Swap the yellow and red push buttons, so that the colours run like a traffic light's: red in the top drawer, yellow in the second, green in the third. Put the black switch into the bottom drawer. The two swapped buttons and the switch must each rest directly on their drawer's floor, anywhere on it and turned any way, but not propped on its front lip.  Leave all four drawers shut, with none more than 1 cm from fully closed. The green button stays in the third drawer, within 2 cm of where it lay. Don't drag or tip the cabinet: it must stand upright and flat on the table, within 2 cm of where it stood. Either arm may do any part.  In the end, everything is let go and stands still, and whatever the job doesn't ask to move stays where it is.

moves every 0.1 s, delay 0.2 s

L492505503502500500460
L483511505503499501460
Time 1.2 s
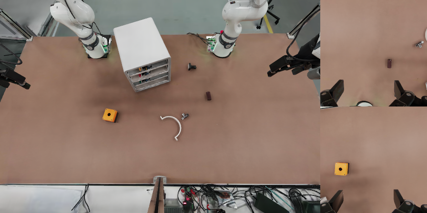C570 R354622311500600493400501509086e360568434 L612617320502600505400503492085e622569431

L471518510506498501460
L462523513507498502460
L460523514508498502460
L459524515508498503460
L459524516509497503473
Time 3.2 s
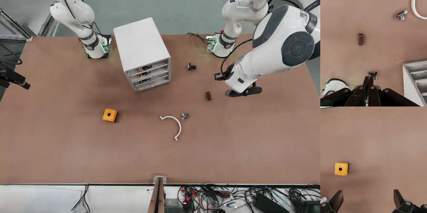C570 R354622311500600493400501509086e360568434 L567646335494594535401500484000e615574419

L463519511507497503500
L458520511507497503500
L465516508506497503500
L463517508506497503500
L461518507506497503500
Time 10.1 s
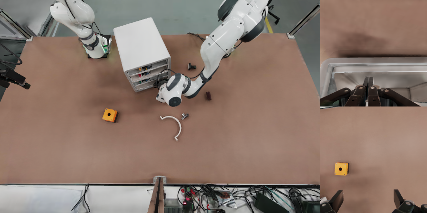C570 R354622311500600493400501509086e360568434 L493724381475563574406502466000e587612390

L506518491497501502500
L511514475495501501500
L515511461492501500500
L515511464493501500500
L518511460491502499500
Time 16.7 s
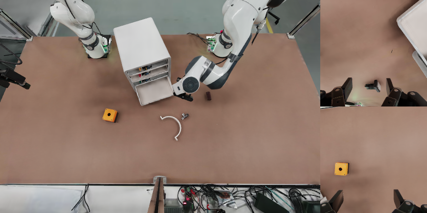C570 R354622311500600493400501509085e360568434 L542706364513586549407493537060e600585407

L537496532496520502500
L538496534496523503500
L539498538496527503500
L539499541495529503500
L536500543495529503500
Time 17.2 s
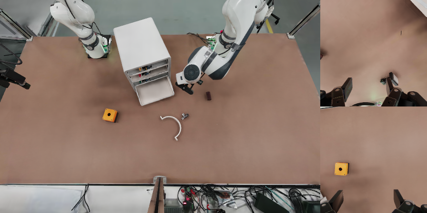C570 R354622311500600493400501509085e360568434 L552706373522588542420492559060e603578416

L534501544494530503500
L531501544494530502500
L528502544494530502500
L524503544494530502500
L522504544493531502500
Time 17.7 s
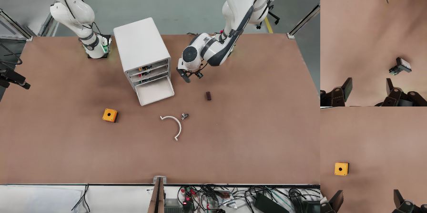C570 R354622311500600493400501509085e360568434 L559709386531590530445491583060e606572429

L520504542493530502500
L518503538493528502500
L517501529494523501500
L516500522495519501500
L515500517495516501500
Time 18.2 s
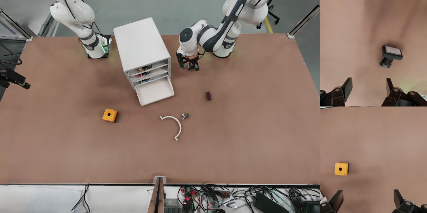C570 R354622311500600493400501509085e360568434 L561712401534593516474494596060e608568442

L514500514496514501500
L514500512496512500500
L514499510496511500500
L513498506496508500500
L513498505496508500500
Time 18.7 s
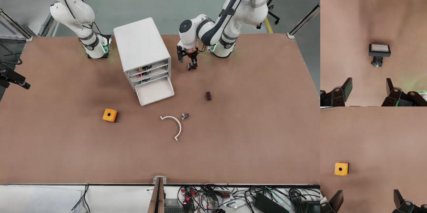C570 R354622311500600493400501509085e360568434 L561714409534594507492496600060e610567449

L513498505496508500500
L513498507496509500500
L513498506496508499500
L514497503496506499500
L514496500496505499500
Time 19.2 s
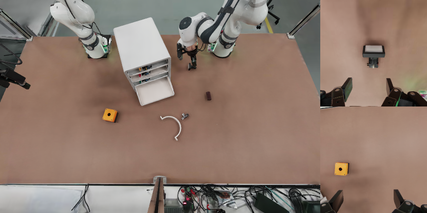C570 R354622311500600493400501509085e360568434 L561715412534594504499496600060e610567451

L513496498496504499500
L513496497497504500500
L513496497497503500500
L512496497497503500500
L509496497497502500500
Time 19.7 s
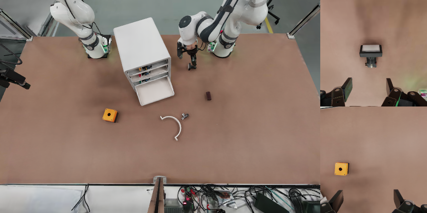C570 R354622311500600493400501509085e360568434 L562715413534594502502497600060e611567453

L505497498
L501498498
hold
L498501499
L498502500
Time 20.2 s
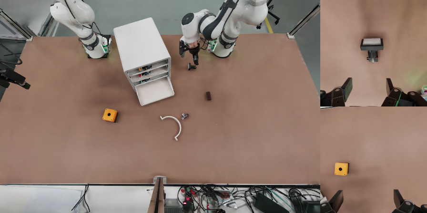C570 R354622311500600493400501509085e360568434 L565713413534594498504501600060e614567458

L498502500
L498502500
L498502500
L498502501
L497502501
L497502501
L497502501
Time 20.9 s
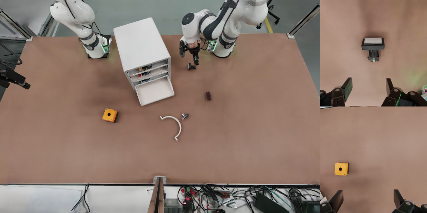C570 R354622311500600493400501509085e360568434 L565713412534594498504501600060e614567458

L497502501
L497502501
L497502501
L498501501
hold
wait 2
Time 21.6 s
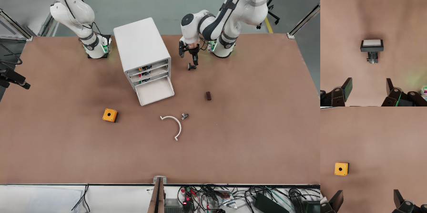C570 R354622311500600493400501509085e360568434 L564714413534594499504500600060e613567456

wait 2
L501507500499498500500
L500514501
L499525503500496500500
L499535505500496499500
L500538507501496499500
L500537507502497499500
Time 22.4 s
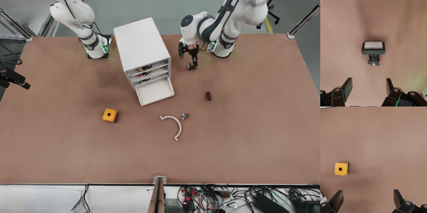C570 R354622311500600493400501509085e360568434 L563717412534594498503501600060e611567453

L499533506502497500500
L498529503
L498525501
L498522500
L499515500
